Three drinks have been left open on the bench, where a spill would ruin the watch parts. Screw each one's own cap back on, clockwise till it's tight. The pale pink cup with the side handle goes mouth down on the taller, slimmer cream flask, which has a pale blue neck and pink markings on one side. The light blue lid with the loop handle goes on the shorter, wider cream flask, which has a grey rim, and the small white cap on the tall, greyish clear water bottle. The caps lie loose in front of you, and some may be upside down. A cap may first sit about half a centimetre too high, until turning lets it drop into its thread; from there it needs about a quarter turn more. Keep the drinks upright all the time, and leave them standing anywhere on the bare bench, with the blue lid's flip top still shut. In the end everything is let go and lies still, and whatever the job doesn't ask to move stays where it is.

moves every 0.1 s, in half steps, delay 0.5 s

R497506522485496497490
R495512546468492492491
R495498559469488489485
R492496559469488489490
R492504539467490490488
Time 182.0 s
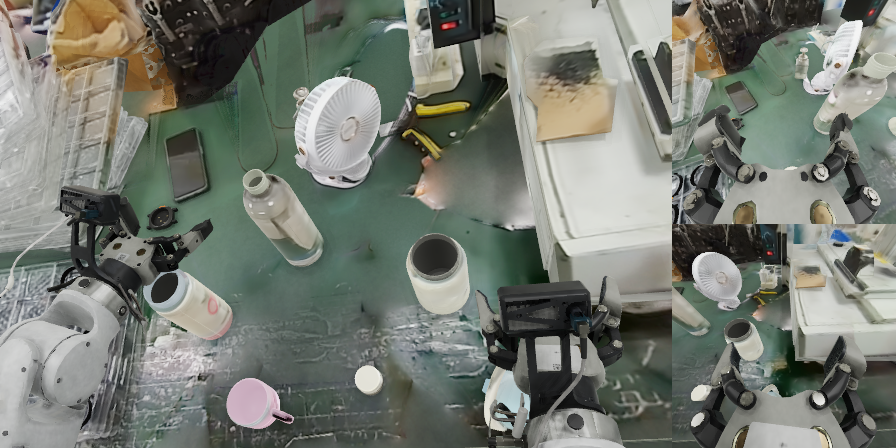C559 R521640302502524597600498498121e526620165 L405643342529531591595502469120e366629208

R491506522468490492493
R492510496467490493493
R491512479465492494500
R488516461464494495500
R488516451464496495500
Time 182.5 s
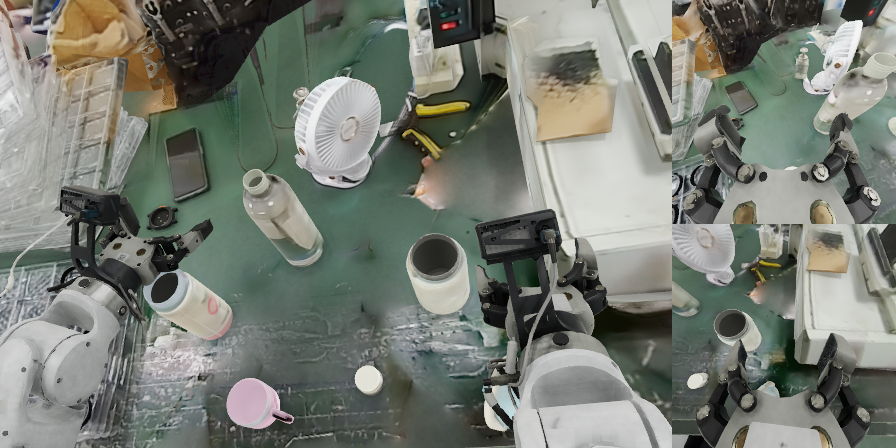C559 R520645312498555584599491508101e534627182 L405643342529531591595502469120e366629208

R488518441466496496500e549474528
R487516437468496494500e592440528
R495512454478496494500
R498514454478496494500
R491522439468496497500e598398549
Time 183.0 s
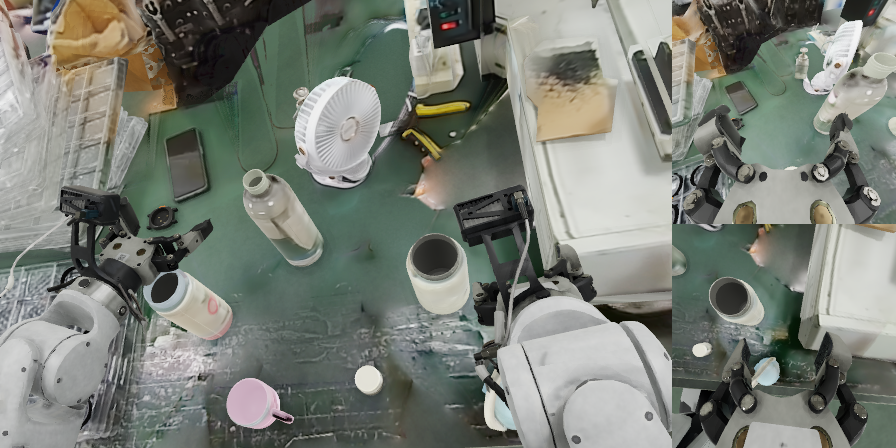C559 R517651304497580559598491518095e544627197 L405643342529531591595502469120e366629208

R500514454477494493500e572416541
R507514467481496492500
R498520461478498497500
R500518464478498497500
R500512477486498498500e518466527
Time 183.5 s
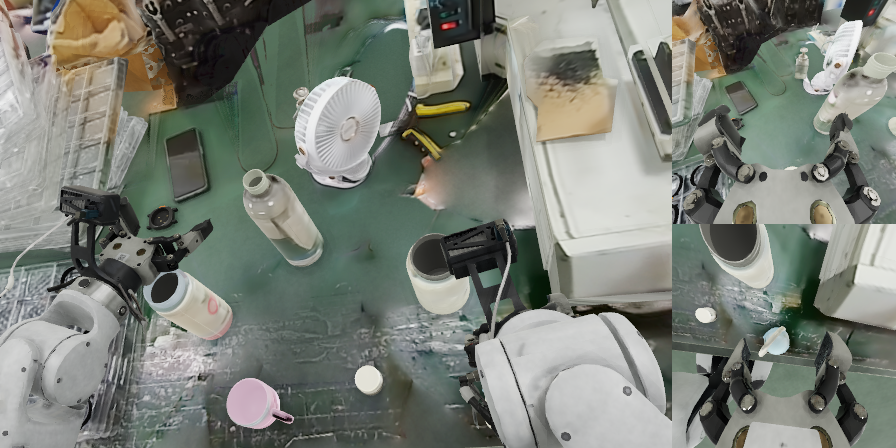C559 R513656288496593535597496522095e559615205 L405643342529531591595502469120e366629208

R503514490489498499500
R504518495489498499500
R500518497489498499500e502490526
R500516497490498500500e504488525
R503514500492500499500
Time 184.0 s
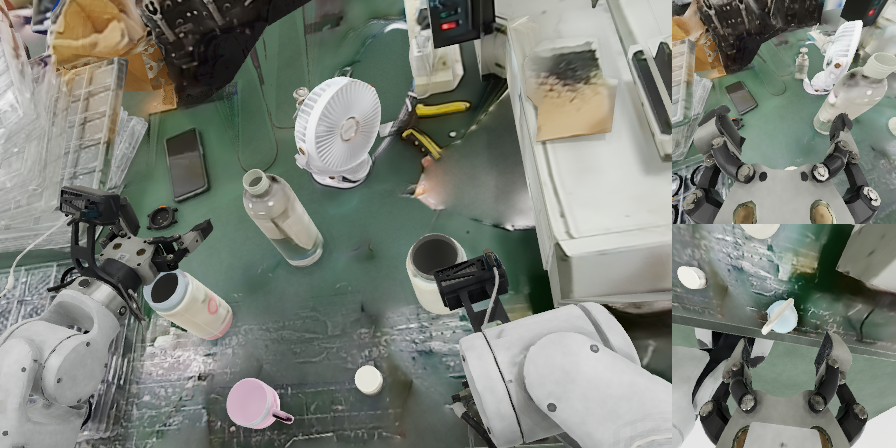C559 R512660280498598519597497525095e569602214 L405643342529531591595502469120e366629208

R503514498493500498500
R499514496492498499500
R500510497493498500500e503486518
R501504502
R505500504
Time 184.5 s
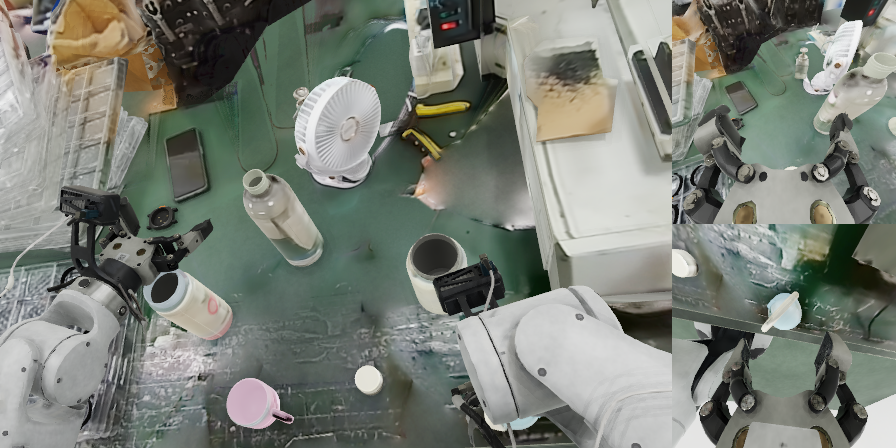C559 R513664278498600509596499526095e570599219 L405643342529531591595502469120e366629208

hold
hold
hold
hold
hold
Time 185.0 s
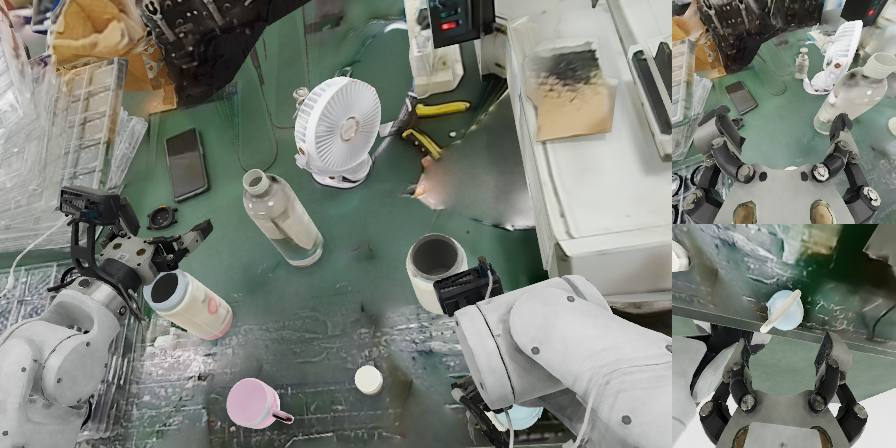C559 R512666278498600505596501528095e570599221 L405643342529531591595502469120e366629208

hold
R502530499500506500500
R502560496500514500500
R500546490497510500500
R495546494
R495560504e493510510
R496556495e496504511
R499536498
R498518501500500500460
R498506501500500500460
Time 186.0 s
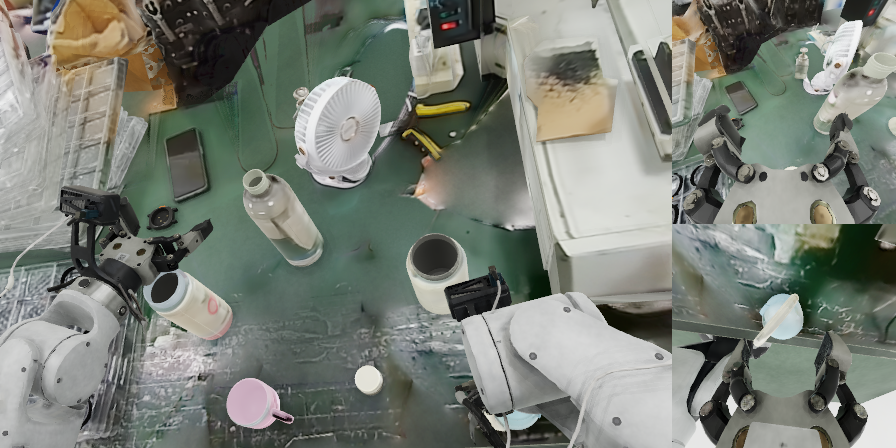C559 R513675278499600506598500521095e569601221 L405643342529531591595502469120e366629208

R507504502500500497460
R503500500502500499460
R499500498500500500460
R499500498500500500460
R499500498500500500460
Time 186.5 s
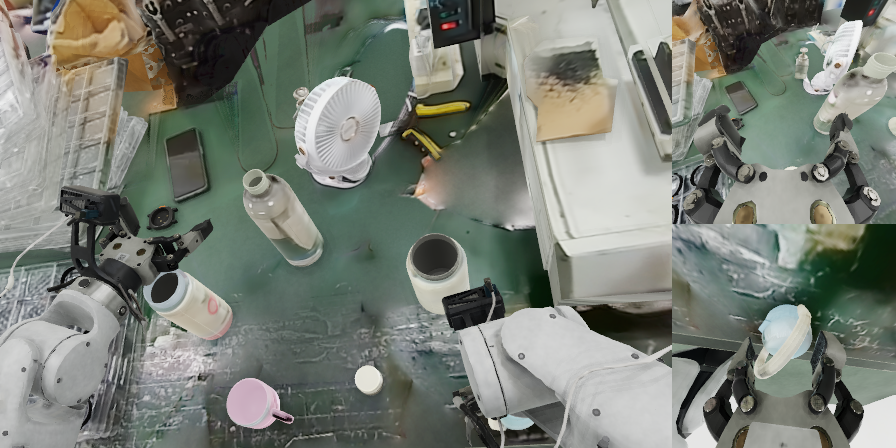C559 R513683278498600505598501521065e568602222 L405643342529531591595502469120e366629208

hold
hold
hold
hold
R500486500
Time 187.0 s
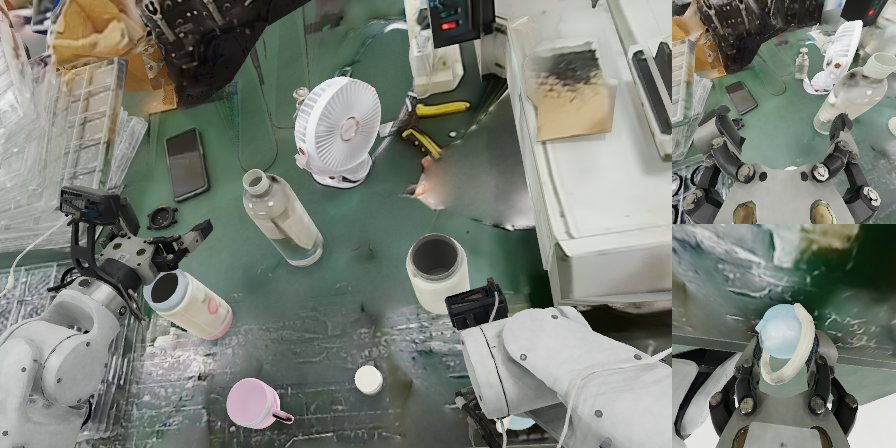C559 R513683278499600505598500521064e568602223 L405643342529531591595502469120e366629208

R500470500
R477450513502494499490
R453440524503490500490
R430460531502484503490e480506566
R429486532501484502490e473508573
R432496532502484499490
R457496523503490500490
R455498520501490502490
R443500524500486500490e467496563
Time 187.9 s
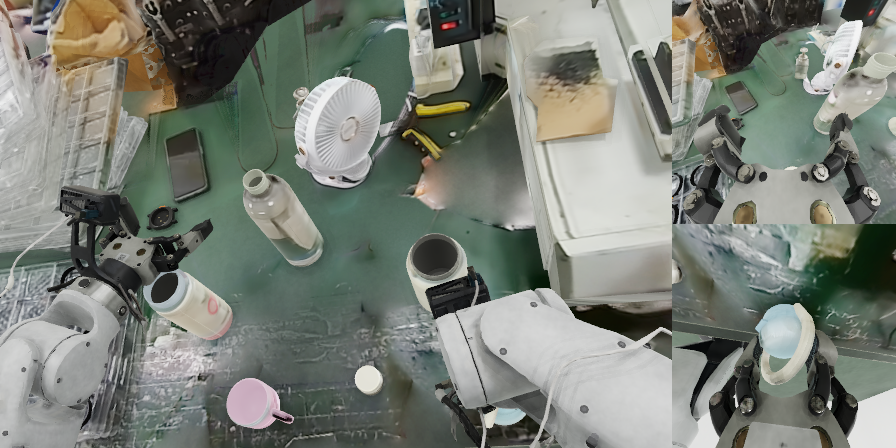C559 R505674280498600505596500527064e566602228 L405643342529531591595502469120e366629208

R428498528500482500490e458490577
R460496523502490499490
R457496523501490502490
R442498527500486500490
R428498528500484500490e448486567
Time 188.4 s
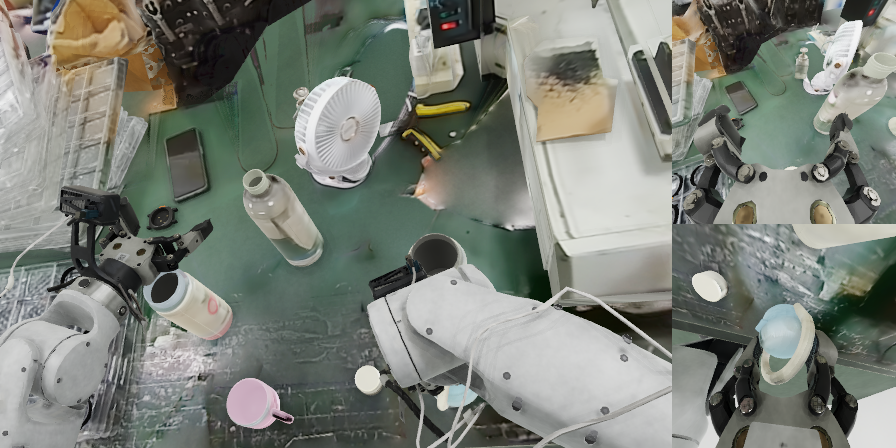C559 R491674285498600504592501538064e559605242 L405643342529531591595502469120e366629208

R455498520500490500490e470474550
R460496523503490498490
R445498527502486499490
R428498528501482502490
R456498518501490502490e464474538
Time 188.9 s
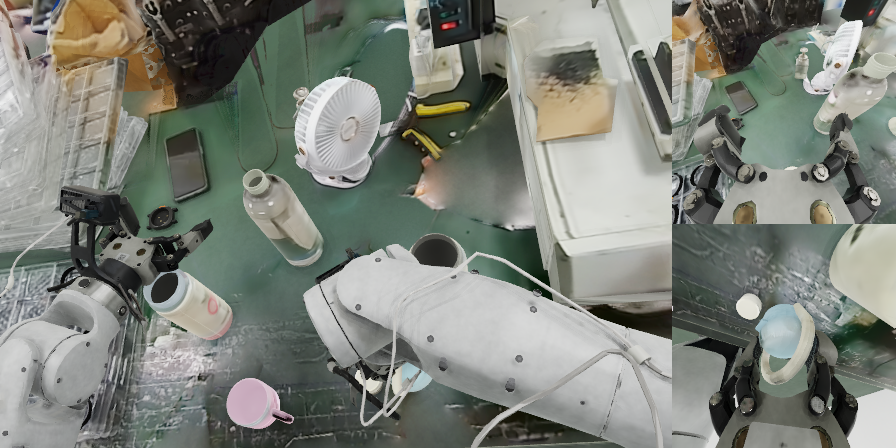C559 R476674290497600503587501549064e549604255 L405643342529531591595502469120e366629208

R456498518500490500490e463466541
R447498530503486498490
R435498530503486500490
R458498517500492500490
R470510513500494500490e467478523
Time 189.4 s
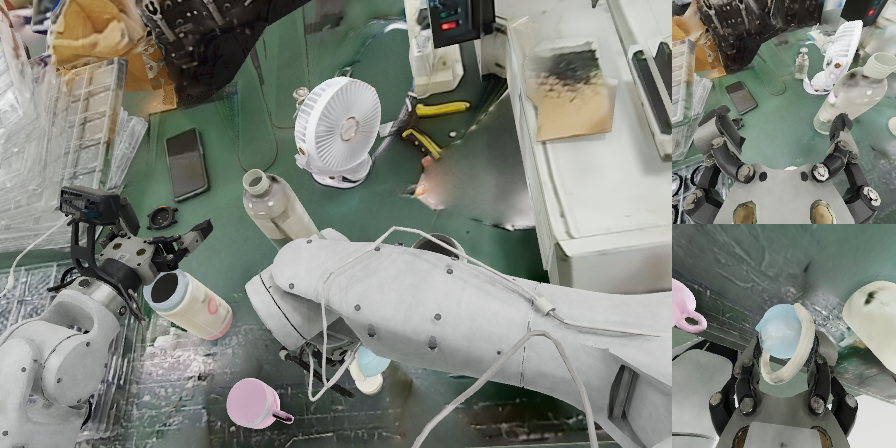C559 R463674295496600503582502558064e538602266 L405643342529531591595502469120e366629208

R471522512500492500490e467476523
R477522515502492499490
R483516511
R488516504
R494516499e489490506
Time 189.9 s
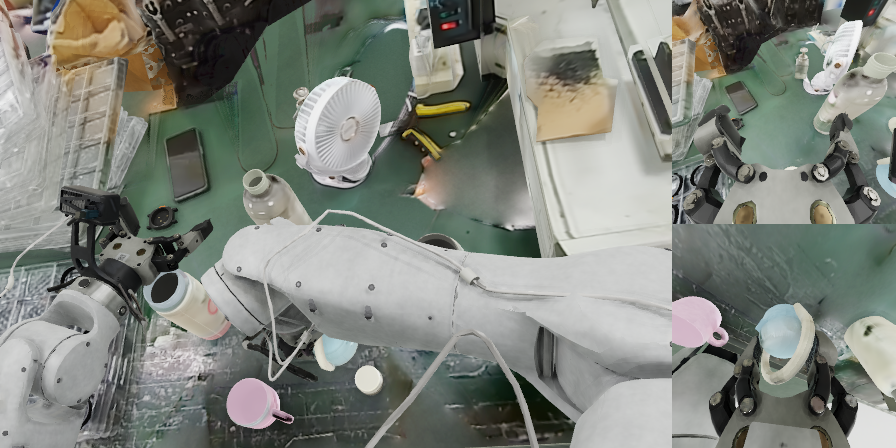C559 R452675300496600503576501565064e528598272 L405643342529531591595502469120e366629208

R497516500e493486508
R502512506
R501512504
R498510501
R496508498
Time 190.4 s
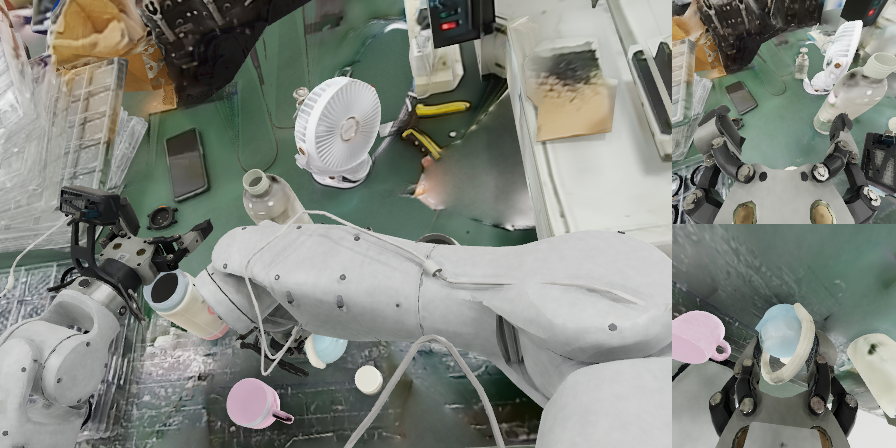C559 R449680301496600503574501567064e523596275 L405643342529531591595502469120e366629208

R496508501
R496504501
Re496490505
Re496490505
hold
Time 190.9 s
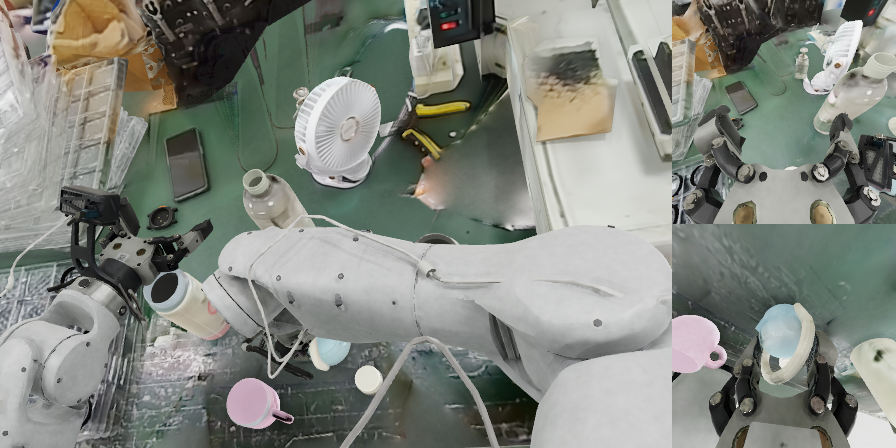C559 R449683302496600504574500567064e522596275 L405643342529531591595502469120e366629208

hold
hold
R497498500500498500529 L500470497497510500484
R497494500500498500529 L502440496494520499484
R498494501500500500524 L495446504501512502490
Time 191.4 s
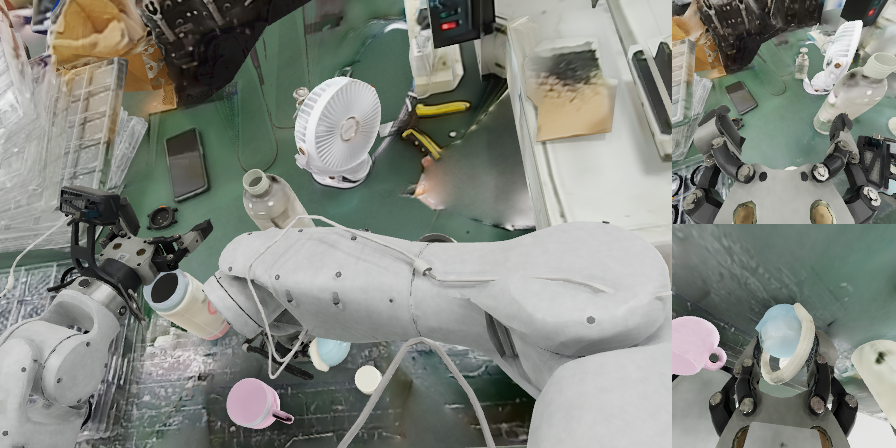C559 R449683302496600504574500567064e521595276 L405643342529531591595502469120e365629209

R500464500500500500507 L494446502501512502482
R500432500 L499438496496520501483
R497418502 L495446504501512502490
R497420502 L496478505
R496428498e505442514 L500498500
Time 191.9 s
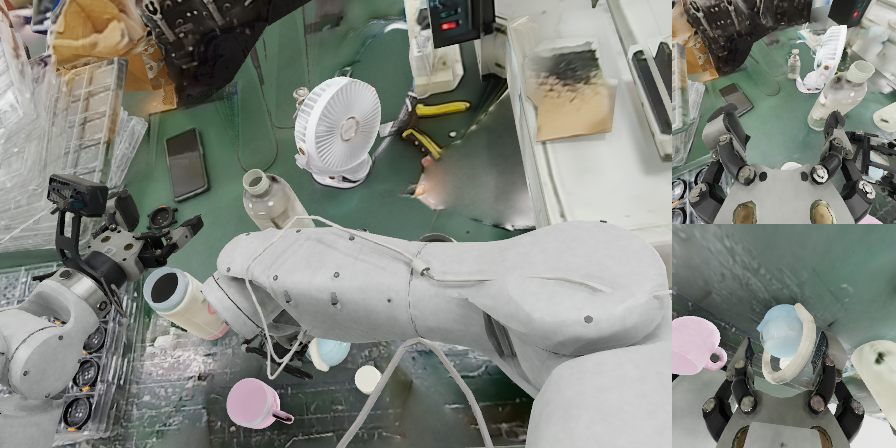C559 R449682301497600504574500567091e522593276 L405636341539534586591500459102e361629212

R478446481502494499500e487448515
R462462466502488496500
R452472454499486498500
R452476454499486498500
R451476452499488498500e453466511
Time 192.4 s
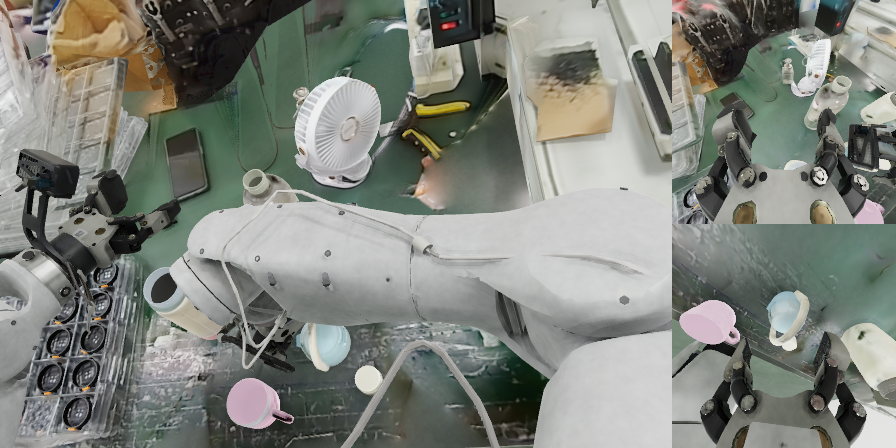C559 R448666300496600503574501567091e522586278 L405628341544534583588500453089e358628215

R451476452499488498500e450460510
R456484458500484497500
R456494458499484498500
R461498462498486497500
R470498470498490497500e460478500
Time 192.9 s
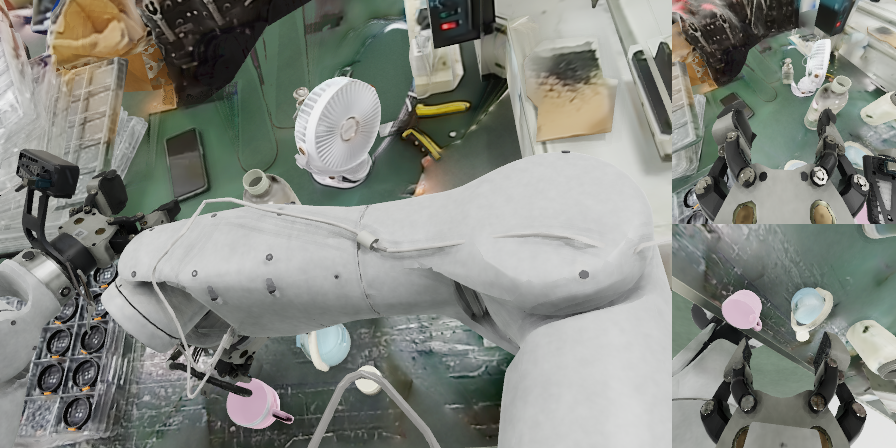C559 R436659290497600502567501574091e514579281 L405628341544534583588500453089e358628215

R485512484499494498500e473482501
R497520500502494499500
R503522500
R500518497499496498500
R500516497
